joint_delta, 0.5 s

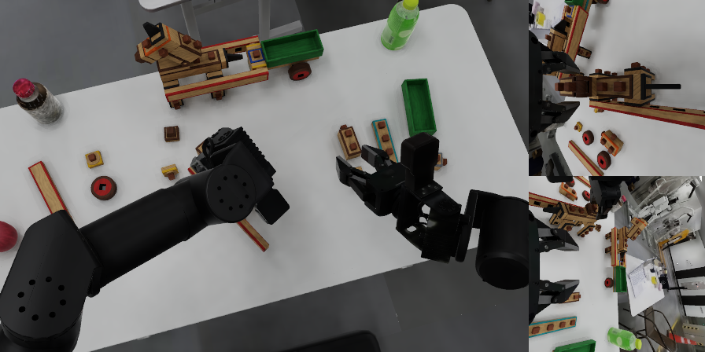R joints -23 -66 54 -126 -84 7 -38, 463 -173 213, 79 31 -53, 22 -95 -22, 49. L joints -85 18 -114 -83 -28 18 -69, 555 71 156, 43 25 -87, -48 87 1, 49. Camera 239 46 1045, 27 -7 -96, -25 -97 0

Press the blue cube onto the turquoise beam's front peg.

R608411527468580353492501 L506511525484478499477501
